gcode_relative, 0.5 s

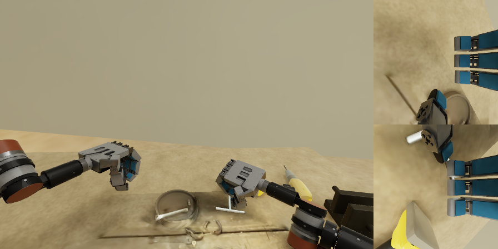R 691 -184 15, 24 -17 -96, -95 -23 -20, 3, tips -97 -77 126, -81 -84 114, -57 -100 110, -32 -115 105. L 635 214 129, 0 1 -100, 100 4 0, 30, tips -101 67 135, -96 110 132, -68 123 129, -40 134 121. Base. Camera 113 0 546, 94 0 -35, 0 -100 0

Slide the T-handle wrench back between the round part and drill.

T1 G91 G1 X3.4 Y2.0 Z0.0 A0.0 B0.0 C0.0 S4.7
T2 G91 G1 X0.0 Y0.0 Z0.0 A0.0 B0.0 C0.0 S31.6
